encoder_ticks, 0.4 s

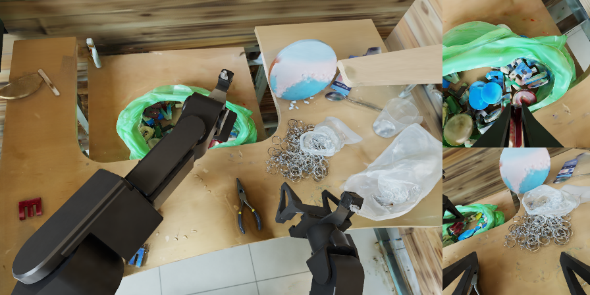R joints 1 -3 -8 -114 -14 -5 45, 443 -233 150, 93 -1 -36, -12 -94 -30, 99. L joints 62 4 -61 44 49 14 -65, 628 -59 120, 37 -19 -91, -46 -89 0, 12. Camera 272 20 750, 42 -13 -90, -10 -99 10
2054,2008,1955,749,1892,1994,2557,99,2754,2098,1357,2547,2603,2206,1313,12

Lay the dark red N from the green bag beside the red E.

2054,2008,1955,749,1892,1994,2557,99,2761,2092,1363,2563,2604,2204,1313,5
